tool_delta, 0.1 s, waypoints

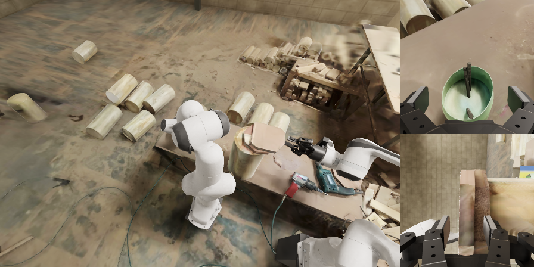R 456 787 497, -86 0 51, 1 100 1, 38. L -22 1044 749, 62 70 35, 49 -1 -87, 85. Camera 1181, -1 82 58, 100 1 0

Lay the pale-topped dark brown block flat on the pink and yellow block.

R498502494501501502481 L500500500500500501499
